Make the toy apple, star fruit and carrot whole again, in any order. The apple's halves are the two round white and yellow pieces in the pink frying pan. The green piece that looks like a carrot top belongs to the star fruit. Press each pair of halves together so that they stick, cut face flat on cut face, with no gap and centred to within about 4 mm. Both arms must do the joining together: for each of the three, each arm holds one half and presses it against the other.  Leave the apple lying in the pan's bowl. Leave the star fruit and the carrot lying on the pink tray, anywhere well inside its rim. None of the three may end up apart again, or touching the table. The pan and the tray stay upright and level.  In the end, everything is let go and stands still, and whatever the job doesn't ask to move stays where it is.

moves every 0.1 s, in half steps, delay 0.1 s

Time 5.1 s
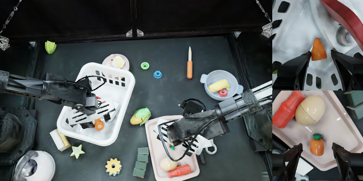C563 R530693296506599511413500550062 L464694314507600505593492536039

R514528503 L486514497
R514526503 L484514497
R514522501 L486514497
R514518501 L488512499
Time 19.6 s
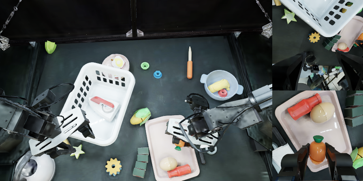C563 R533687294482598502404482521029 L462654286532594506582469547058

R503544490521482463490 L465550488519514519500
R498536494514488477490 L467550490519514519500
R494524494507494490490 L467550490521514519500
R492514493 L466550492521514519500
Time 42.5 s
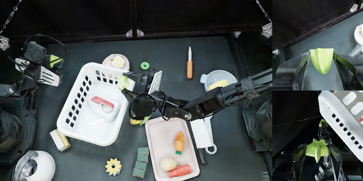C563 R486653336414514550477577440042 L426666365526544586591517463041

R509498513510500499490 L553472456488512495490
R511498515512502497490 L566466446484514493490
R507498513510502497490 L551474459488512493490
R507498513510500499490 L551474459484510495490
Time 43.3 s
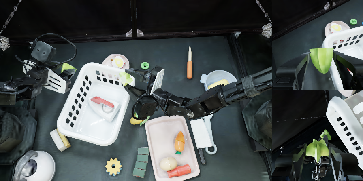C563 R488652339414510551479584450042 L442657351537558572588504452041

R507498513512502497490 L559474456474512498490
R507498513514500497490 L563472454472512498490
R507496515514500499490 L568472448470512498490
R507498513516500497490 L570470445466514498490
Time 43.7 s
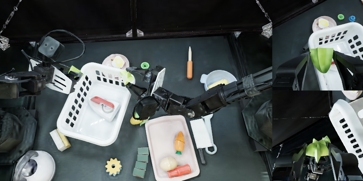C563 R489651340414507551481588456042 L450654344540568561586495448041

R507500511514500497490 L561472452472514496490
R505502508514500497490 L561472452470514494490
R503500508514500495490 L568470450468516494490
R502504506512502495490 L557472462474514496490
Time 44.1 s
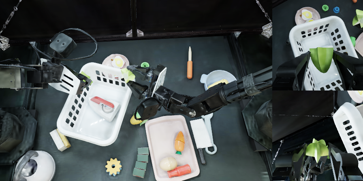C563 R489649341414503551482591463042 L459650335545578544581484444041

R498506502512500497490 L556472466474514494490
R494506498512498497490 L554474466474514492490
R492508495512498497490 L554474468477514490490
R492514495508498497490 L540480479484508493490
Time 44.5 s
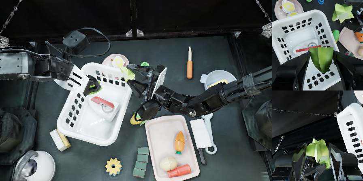C563 R489647341414500551483594470042 L468647328549583526576473441041

R490512495506498496490 L536486494488504495490
R490512495508498497490 L536492502490504497490
R490512495506500496490 L536494508490504497490
R488510493506500498490 L532494508492504495490
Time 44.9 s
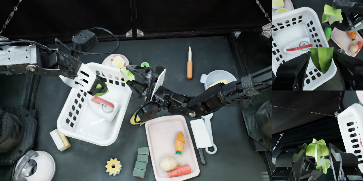C563 R489648340413499550484595474042 L473646327550585517575468442041

R488508493 L528492506494502496490
R489510491504498498490 L526492506496502496490
R489510491 L526492506496504496490
R489510491 L526492506496504496490
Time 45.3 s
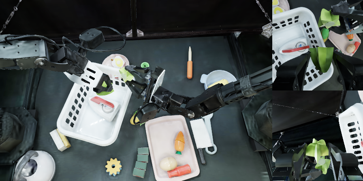C563 R488647340413498550484596477042 L476647327550586513575465444041

R489510491504498498490 L524492506496502496490
R490510493 L518490505
R492512493 L514488503
R492512493 L510488503502504496490
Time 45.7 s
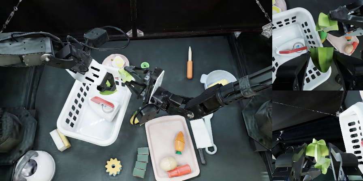C563 R488647339413497549484596478042 L478647328550586510575463445041

R492512493 L510488503502504494490
R494508496 L510488503502502494490
R496504498 L510488505504502494490
L508490503
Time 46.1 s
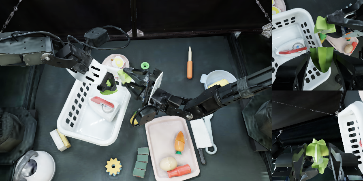C563 R487648339413497549485597479042 L479647328551586510574462445041

L506492500
L502496498
L502496498
hold
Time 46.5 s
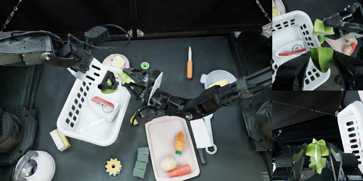C563 R487649339413497549485597479042 L480646328552585511574462444041

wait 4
R500498500506504504490 L502500498494498496490
R498498500511506511490 L502500498487494489490
R498498500517508513490 L502500500483490487490
R498498500517510513490 L498506504481488487490
R496496496511506509490 L497510508486492493490
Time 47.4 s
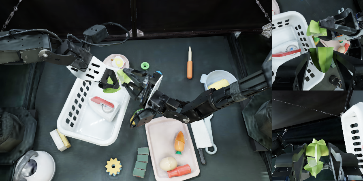C563 R486648339415489552479597486042 L481644328558581507572454448041

R494496494506502504490 L497512508492494497490
R495496492 L497514508
R495498492 L499516508
R496500494 L497518508
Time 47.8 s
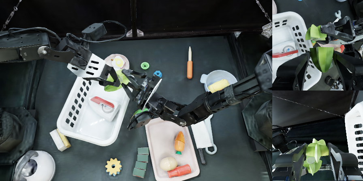C563 R485648338416484552476597490042 L482644328561579505571449451041

R498500496 L495518508
R498498496 L495516508
R498498496 L495516508
R498498494 L495514508
R500498494 L495514508
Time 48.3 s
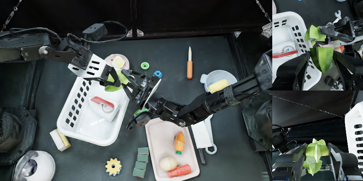C563 R485648338417484553476597491042 L482644328561579505571449451041

R498498496 L493514508
R498496496 L493510508
R498496494 L493510508
R498496496 L494508506
R500496496 L496508506
R500494494 L497506508
R501494492500500498490 L499506508500500500490
R499492490 L501506510
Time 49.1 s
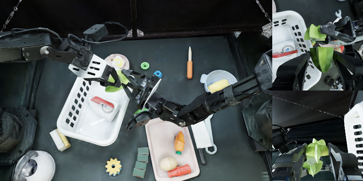C563 R485648339417485553477597491042 L483645328560580504571449452041

R497490488 L503504512
R493484483 L505504512
R491482481 L505504514
R490482477 L507500517
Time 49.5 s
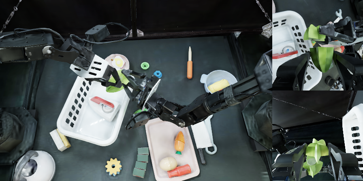C563 R485649339417487555479597491042 L483646329560580503571449451041

R488482471500496504490 L507500520
R486482469500494504490 L506498522
R484484465500494504490 L506500524
R488488477 L507498519
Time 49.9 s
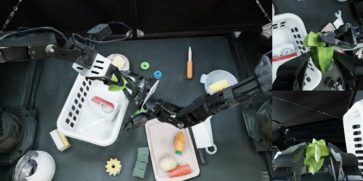C563 R484648338417487555479597490042 L485646330561580503571448452041

R486488477502496504490 L507498519
R484486471502494504490 L509496521
R484486467502490506490 L508494523
R483482461504488506490 L506490526
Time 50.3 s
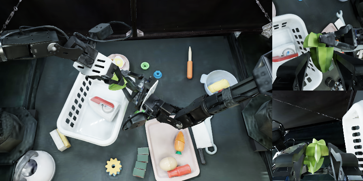C563 R484649338418488557479597490042 L485647331559581503571449452041

R483482455503486508490 L504490532
R483482451503486508490 L502488536502496498490
R482482447502484506490 L499486538502494498490
R478482442502484506490 L497486542502492498490
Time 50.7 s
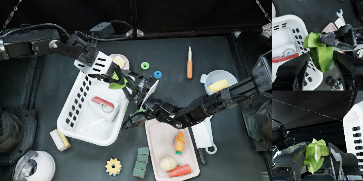C563 R484649339419486557477597490042 L485647331559581501571449451041

R476482440502484506490 L497484546504492496490
R476482438502484506490 L495486548504492496490
R477482432500482506490 L494484552506492496490
R475480428500480506490 L490480553506490496490
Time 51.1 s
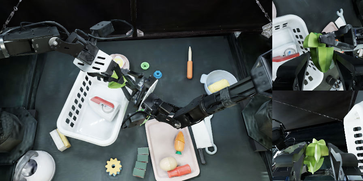C563 R484648340419486558476597490042 L484647332558581500571449451041

R475482426500480506490 L486480557506490498490
R473482424502480506490 L480478559506490498490
R473484422502480504490 L478476561506488496490
R500500500500500500490 L500500500500500500490
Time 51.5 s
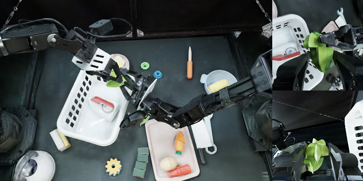C563 R483648340420485558475596489041 L483646332558582499571449451041

R500500500 L500500500
R499500492
R497498490 L500498504
R497498490 L500498506
R502500496 L494496498
R508502501500496502490 L490494493
R510504503 L487494491
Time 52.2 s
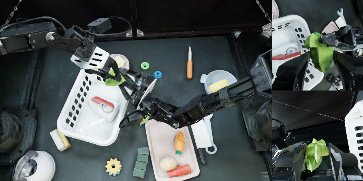C563 R482648340419485557475596489041 L482645333558582499571449451041

R513506509 L485494489
R517506515 L485494485
R517506519 L491492483
R519500519 L491498485
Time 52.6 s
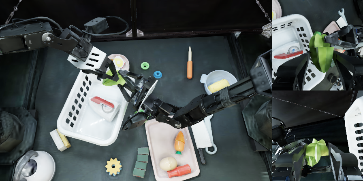C563 R483648338417484554474596489041 L480645333557582501571451450041

R521494519496506500490 L491500487
R519494519496506500490 L495496490
R517496521496506500490 L499492490
R515502519 L501490486
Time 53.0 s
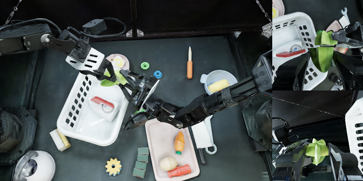C563 R484647338418484554474596489041 L479646333556583501572451451041

R515502521 L503488486500502494490
R513502519 L503488486500502494490
R513500519 L503488486
R509502519 L503492486
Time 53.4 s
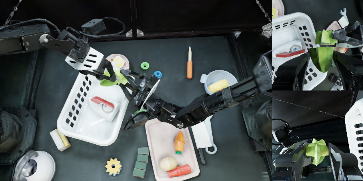C563 R485648338418485555474596489041 L479646333557582501572450451041

R507500513 L503496488
R505500510 L503498490
R503500508 L502498494
R500500504 L500498498
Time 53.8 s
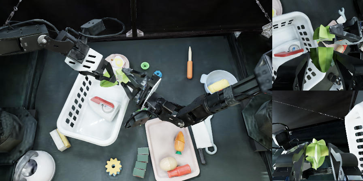C563 R485648340419485556474596488041 L479645332558581501571450451041

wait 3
R500500504 L498500498
R500498506 L498502496
R499498508 L501504492
R495494508 L505506492
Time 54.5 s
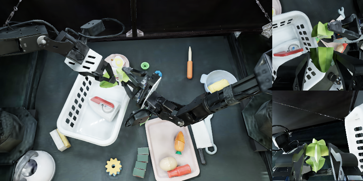C563 R486648341419485557475596488041 L479645331558581500571449450041

R496494502 L504506496
R496494502 L500504500
R498494498 L500504502
R498492498 L500504502
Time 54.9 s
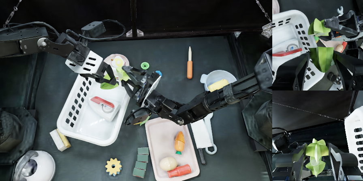C563 R486648341419486557475596488041 L479645330559581500570449450041

R498494498 L500504502
R498494498
R498494498
R498496500
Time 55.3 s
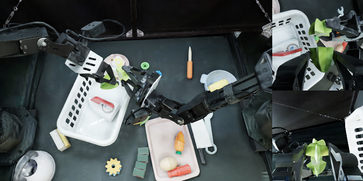C563 R485647341419486556475596488041 L479646330559581500571449451041

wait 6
R496500498 L502500502
R494500494 L504502506
R493498491 L507502509500498502490
R493500489 L509500509
R495504492 L508496507
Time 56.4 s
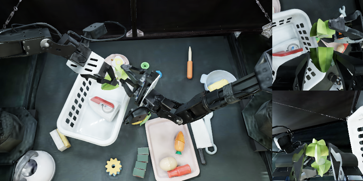C563 R485646342419485557473596488041 L480647331557582500572450451041

R497506490 L506490506
R495506488 L506490506
R495506488 L506490506
R495506488 L506490506
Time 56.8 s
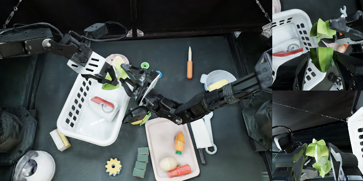C563 R485646342420485558473596488041 L480648331557582500572450451041

R495506488 L506490506
R495506488 L506490506
R497508486 L504492506
R499510488 L500496506
R497508488 L500496506
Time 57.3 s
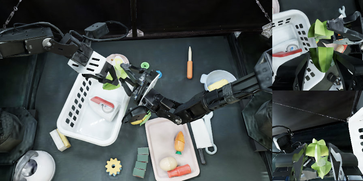C563 R484645342420484558473596488041 L480647331557582500571450451041

R497508490 L500496506
R497508490 L500498506
R497506490 L500498506
R497506490 L500498506
R497506490 L500498506
R501506492500498498490 L496496504
R506508498 L492494501
R508508503500500500490 L490492497500500500490
R508508499 L490490499
R510510503 L490492499
R511508513 L494496496
R511506517 L494498496
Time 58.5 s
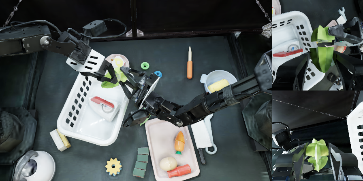C563 R484646340419484556474596489041 L480646331557582500572450451041

R509506517 L496498494
R509508517 L496498496
R509506517 L496498494
R507508517 L498498494
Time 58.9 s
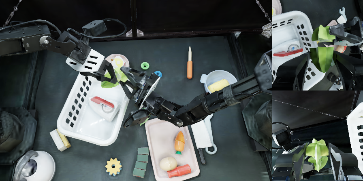C563 R485646340419484556473596489041 L479645332557582500572450451041

R505508514 L498500496
R505504512 L498500496
R505502510 L500502496
R503500510
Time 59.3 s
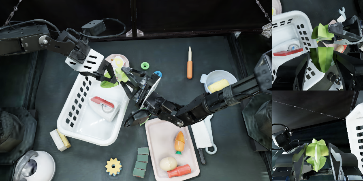C563 R485647340419485557474596488041 L479645331557582500572450451041

R502498506
hold
hold
hold
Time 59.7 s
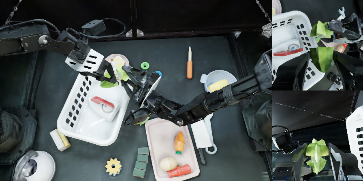C563 R486647341420485557474596488041 L479645331557582500571450451041

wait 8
R498498498
L500502500
R498496496 L500504502
R498496496
R496498496 L502502502
R496496496 L502502502
R496496496 L504504504
R494496496 L504502504
R494492494 L504502504
R494494494 L504500506
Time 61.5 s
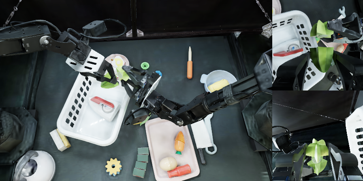C563 R486647341420485558474596488041 L479646331557582500571450451041

R494496494 L504498506
R493494491 L504500506
R493496491 L505498508
R495496492 L505498508
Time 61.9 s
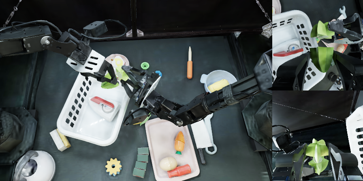C563 R485647341420485558474596488041 L480646331557582500572450451041

R494496494 L505496508
R494496494 L503494508
R494496494 L504494506
R494496494 L504492506
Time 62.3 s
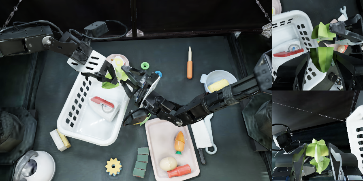C563 R485647341420485558474596488041 L480647332557582499572450451041

R496498496 L504492504
R496502496 L504494504
R498502496 L502496504
R498502496 L500498504
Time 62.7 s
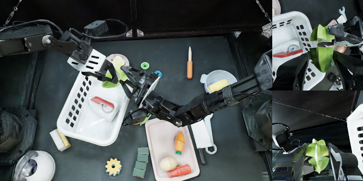C563 R485646340420485558473596488041 L480646332557582500571450451041

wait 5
R496498498 L502502502
R494496496 L504502502
R492496493 L506504504
R493496489 L508506507
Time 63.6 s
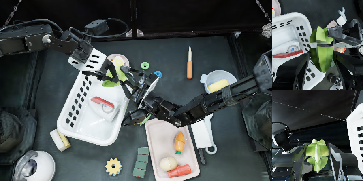C563 R484646340420485558474596489041 L481646332557582500571450451041

R491496487 L508504507
R489492483 L507502509
R487490479 L509502509
R486488471500494504490 L509500511
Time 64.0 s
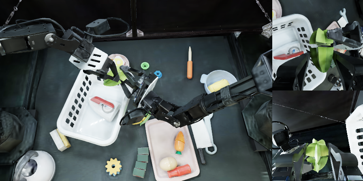C563 R484647341421486560474596489041 L481647334557582500572450451041

R488490471502494502490 L507498511
R486486465502492502490 L505496514
R487486461502490502490 L503494516
R485486455502488504490 L503494520
